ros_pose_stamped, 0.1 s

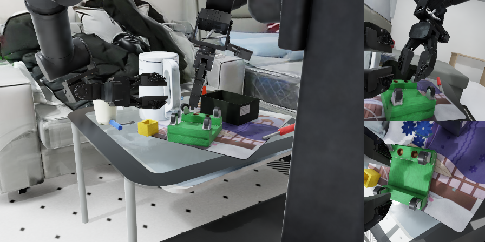R 279 26 95, 6 22 -97, -78 62 10, 55. L 319 107 143, -7 -99 -9, -26 10 -96, 28. Camera -527 573 387, 80 -50 -33, -53 -85 0
right_pose: {position: {x: 0.2790, y: 0.0264, z: 0.0947}, orientation: {x: -0.427, y: 0.897, z: 0.088, w: 0.073}}
right_gripper: {position: 0.0549}
left_pose: {position: {x: 0.3191, y: 0.1068, z: 0.1427}, orientation: {x: 0.073, y: -0.735, z: 0.665, w: 0.112}}
left_gripper: {position: 0.0281}

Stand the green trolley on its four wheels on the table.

right_pose: {position: {x: 0.2695, y: 0.0393, z: 0.0938}, orientation: {x: -0.398, y: 0.913, z: 0.067, w: 0.054}}
right_gripper: {position: 0.0558}
left_pose: {position: {x: 0.3191, y: 0.1066, z: 0.1428}, orientation: {x: 0.073, y: -0.735, z: 0.665, w: 0.112}}
left_gripper: {position: 0.0296}
